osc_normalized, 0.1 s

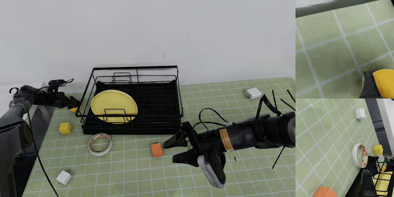R 253 -5 191, 5 87 -49, 38 44 81, 46. L 597 401 31, 47 -39 -79, -35 -91 24, 38. Camera 25 38 651, 68 3 -73, -2 -100 -6

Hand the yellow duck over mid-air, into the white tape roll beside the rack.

[0.061, 0.046, -0.015, 0.001, -0.032, 0.000, 0.08, -0.016, 0.011, 0.069, -0.010, 0.009, 0.002, 0.47]
